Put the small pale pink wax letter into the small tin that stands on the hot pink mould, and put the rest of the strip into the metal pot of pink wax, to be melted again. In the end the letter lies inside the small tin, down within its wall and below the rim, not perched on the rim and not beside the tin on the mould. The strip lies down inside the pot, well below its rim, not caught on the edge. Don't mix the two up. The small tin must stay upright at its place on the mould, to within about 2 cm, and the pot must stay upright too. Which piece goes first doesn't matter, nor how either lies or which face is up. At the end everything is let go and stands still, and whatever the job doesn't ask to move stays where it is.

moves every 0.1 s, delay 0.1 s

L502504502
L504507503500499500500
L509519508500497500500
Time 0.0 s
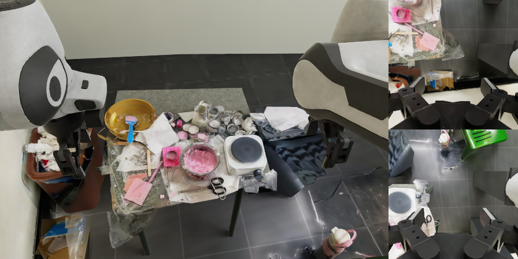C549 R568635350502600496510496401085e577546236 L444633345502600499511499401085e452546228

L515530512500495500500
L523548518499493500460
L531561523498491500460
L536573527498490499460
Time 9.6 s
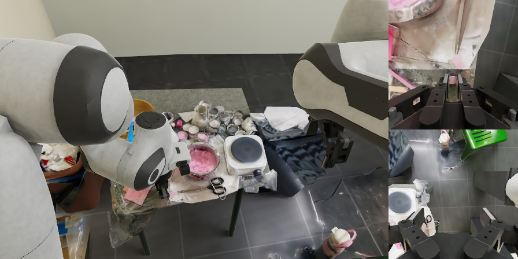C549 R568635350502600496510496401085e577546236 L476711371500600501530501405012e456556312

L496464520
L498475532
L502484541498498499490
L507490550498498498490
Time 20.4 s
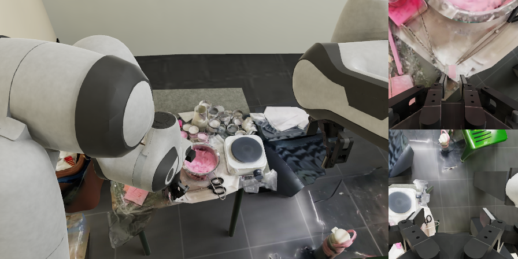C549 R568635350502600496510496401085e577546236 L482713368500600499585500447022e464556311

L503512509
L503512509
L502511508
L502508506
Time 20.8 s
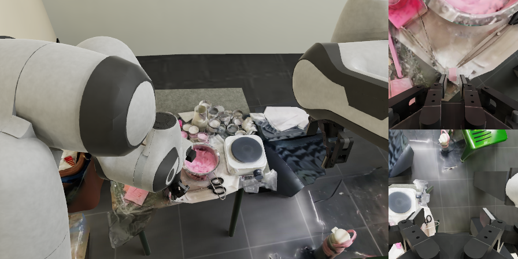C549 R568635350502600496510496401085e577546236 L483715369500600500584500446022e464557312

L501505503
L501502502
L501502501
L501502501
L501502501
L501502501
L501502501
L501502501
L501502501
L501502501
L501502501
L500502499
L499502497
L499503497500500500478
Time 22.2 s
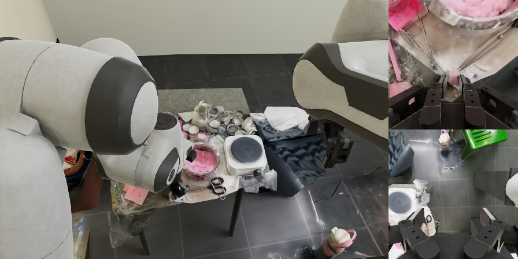C549 R568635350502600496510496401085e577546236 L483716370500600500585500447022e465558313

L499503497500500500478
L500503497500500500480
L501503495500501500487
L501503495500501500487
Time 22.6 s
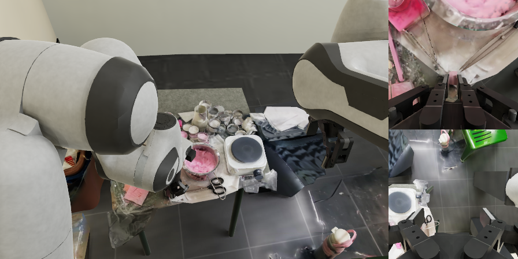C549 R568635350502600496510496401085e577546236 L482715370500600500585500447013e465558313

L501503495500501500487
L501503495
L501503495
L501503495
L501503495
L501503495
L501503495
L501503495
L501503495
L501503495
L501498495
L501492495
L501480496
L502468496
L505454500
L507442503
L515438512
L521439520
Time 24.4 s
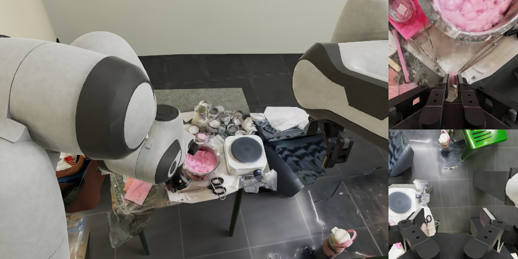C549 R568635350502600496510496401085e577546236 L485706374500600501584501446013e464555309

L530452529
L536466536
L538481539
L537491540
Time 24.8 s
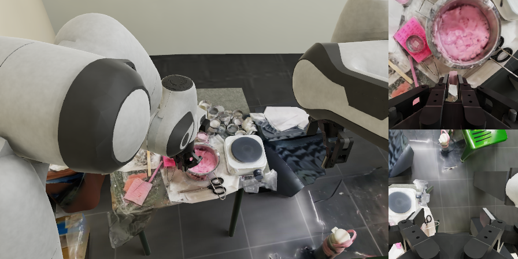C549 R568635350502600496510496401085e577546236 L495694385500600502584501446013e465553306

L530499535
L524502529497499500490
L514503518
L507501509
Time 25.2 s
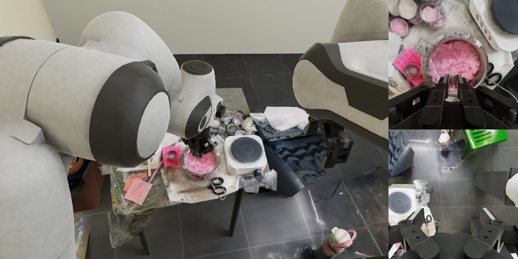C549 R568635350502600496510496401085e577546236 L504695395500600502584501446013e469558311

L502504502
L499507497
L498514496
L499520497
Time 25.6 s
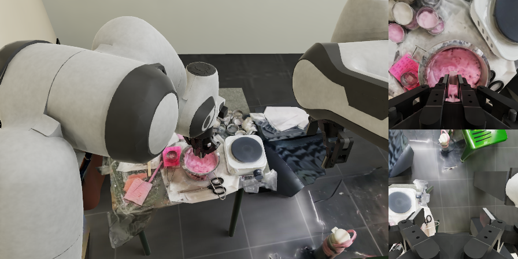C549 R568635350502600496510496401085e577546236 L505700396499600500584501446013e471562315

L499521498
L500521500
L500513500
L500504501
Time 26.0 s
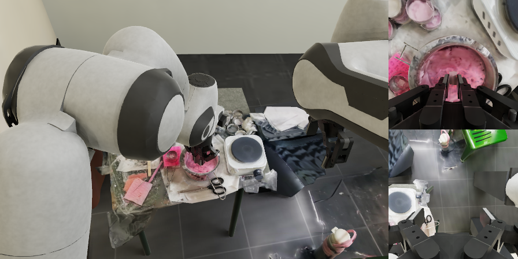C549 R568635350502600496510496401085e577546236 L505709395499600500584500446013e472565318

L500496502
L500491502
L499488501
L499488500
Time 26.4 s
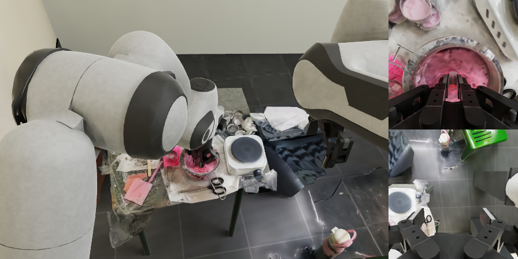C549 R568635350502600496510496401085e577546236 L505711396499600500584500446013e473567320

L499489499
L498489499
L498490498
L498490497
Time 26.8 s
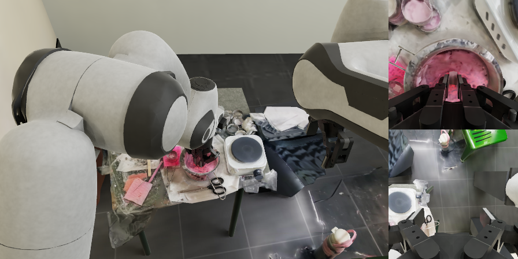C549 R568635350502600496510496401085e577546236 L505710396500600500584500446013e473567320

L498491497
L497493495
L497496494
L497499494
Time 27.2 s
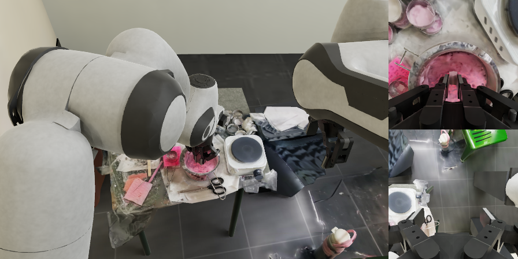C549 R568635350502600496510496401085e577546236 L505708397500600501585501447013e472566319

L499501495
L500502497
hold
hold
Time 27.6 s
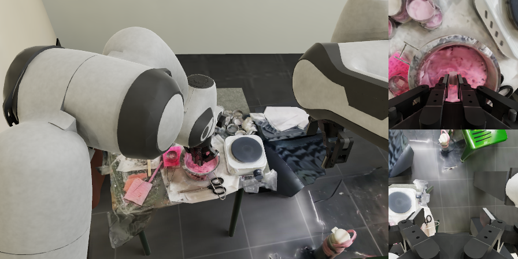C549 R568635350502600496510496401085e577546236 L505708395500600500585500447013e472565318

L501500502
L501500502
L501500502
L500500502
L500500502
L500500502
L501500502
L501500502500501500514
L501500502500501500507
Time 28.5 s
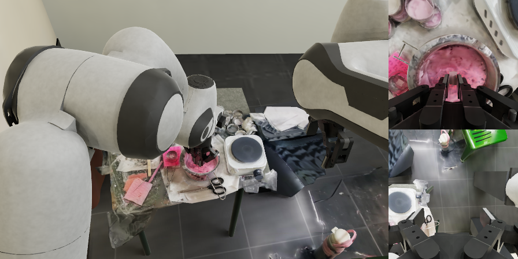C549 R568635350502600496510496401085e577546236 L505708395500600500585500447013e472565318

L501500502500501500507
hold
hold
hold
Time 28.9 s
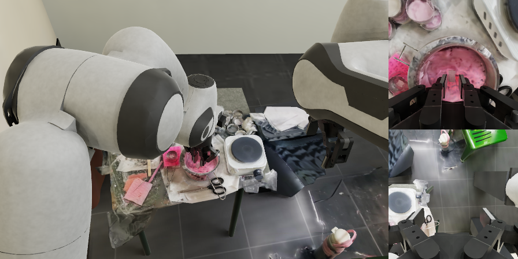C549 R568635350502600496510496401085e577546236 L505707396500600500585500447020e472565318

hold
hold
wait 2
L499497500
L499491500
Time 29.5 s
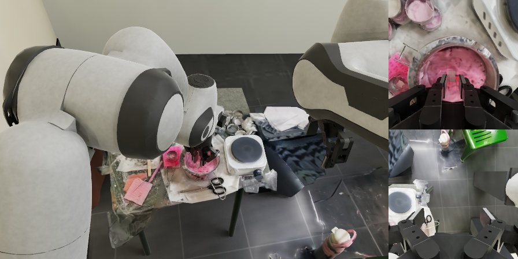C549 R568635350502600496510496401085e577546236 L505707396500600500584500446020e472565318

L499480500
L499469500
L496459494500500500540
L493452488501499500540
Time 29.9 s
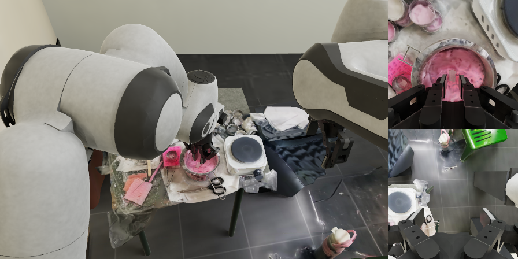C549 R568635350502600496510496401085e577546236 L505702397500600499584500446022e471562316

L487455478501499499540
L482460467500499499540
L480472462500499499540
L480483462500499499528
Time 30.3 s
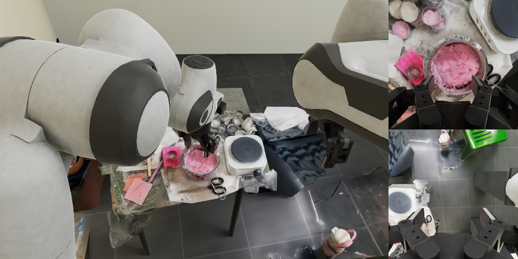C549 R568635350502600496510496401085e577546236 L502691393499600500584501446069e468556309

L486491469500499499516
L491496478
L496498487
L499499492
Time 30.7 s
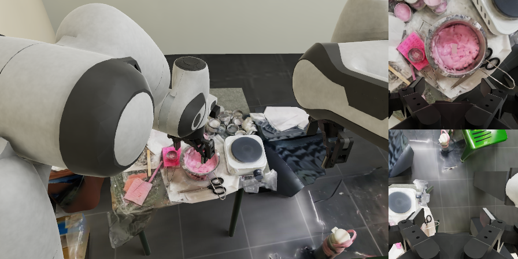C549 R568635350502600496510496401085e577546236 L498689387499600499584501446085e465552304

L500499495
L500498495
L499498495
L499497496
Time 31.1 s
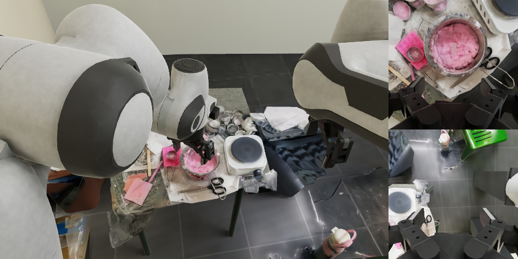C549 R568635350502600496510496401085e577546236 L498689386500600500584500446085e465551303

L499497497
L500498499
hold
hold
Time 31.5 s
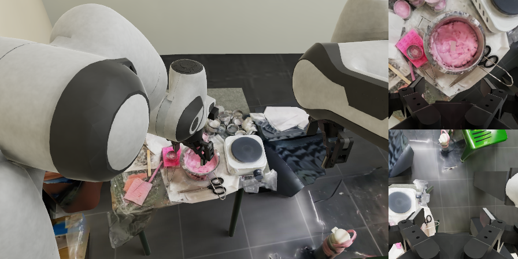C549 R568635350502600496510496401085e577546236 L498688385500600501585500447085e465550302

L500502501
L500502501
L500502501
L500502501
L500502501
L500502501
L500502501
L501502501
L501502501
L501502501
L501502501
L501502501
L501501501
hold
L501500502
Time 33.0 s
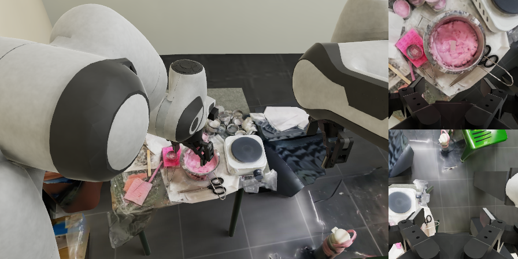C549 R568635350502600496510496401085e577546236 L498688385500600500585500447085e465550302

L501500502
L501500502
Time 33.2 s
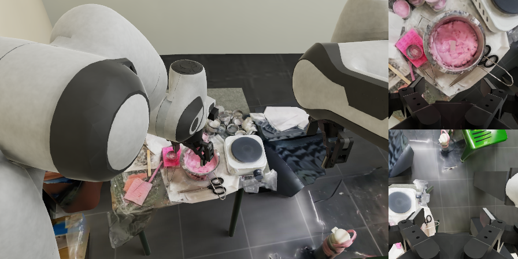C549 R568635350502600496510496401085e577546236 L498688385500600500585500447085e465550302

done
